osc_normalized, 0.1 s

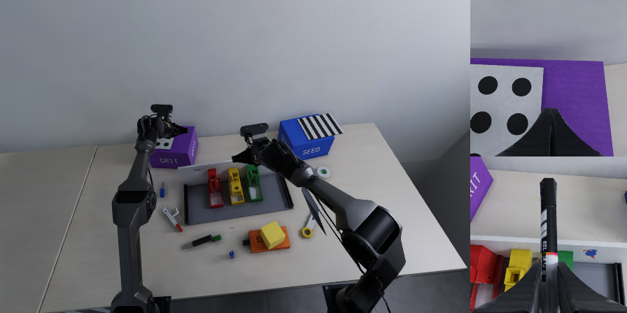R 422 -50 245, 64 15 -76, 17 -98 -5, 13. L 629 256 170, 63 -9 -77, -13 -99 1, 0. Camera -77 17 874, 62 -1 -79, -6 -100 -3

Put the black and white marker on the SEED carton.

[0.042, -0.076, 0.019, -0.010, 0.003, -0.004, 1.00, 0.000, 0.000, 0.000, 0.000, 0.000, 0.000, 1.00]
